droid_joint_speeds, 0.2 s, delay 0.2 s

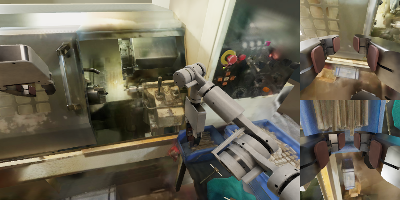R joints 165 -107 53 39 32 -116 -61, 572 -243 104, -8 -10 -99, -99 -11 9, 31. L joints -42 60 148 103 -92 -138 94, 506 409 506, 63 30 -72, 35 -93 -8, 44. Torso joints 324. Base. Camera 58 1 806, 80 0 -60, 0 -100 0

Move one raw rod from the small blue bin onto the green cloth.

[-0.02, 0.09, -0.22, 0.06, 0.26, 0.05, 0.10, 0.69, 0.00, 0.00, 0.00, 0.00, 0.00, 0.00, 0.00, 0.58, 0.000, 0.000, 0.000, 0.00]
